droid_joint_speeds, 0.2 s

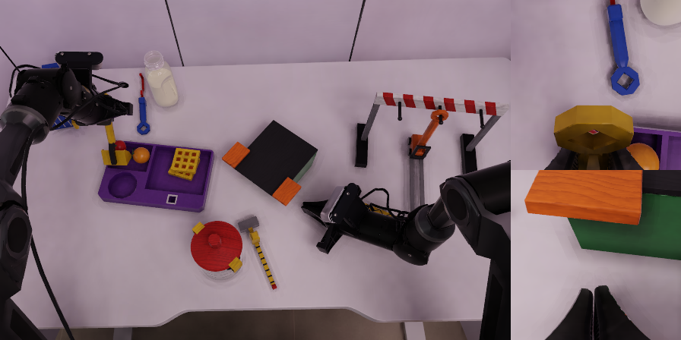R joints 15 126 -31 -41 -61 -3, 313 -80 22, 46 75 -48, 85 -53 0, 0. L joints 1 109 -84 0 45 1, 466 309 144, 40 -1 -92, -5 -100 -1, 14. Camera -6 7 850, 44 2 -90, -1 -100 -3

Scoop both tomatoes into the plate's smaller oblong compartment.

[-0.01, 0.00, 0.00, -0.01, 0.00, 0.00, 1.00, 0.02, -0.29, 0.28, -0.03, -0.16, 0.03, 1.00]
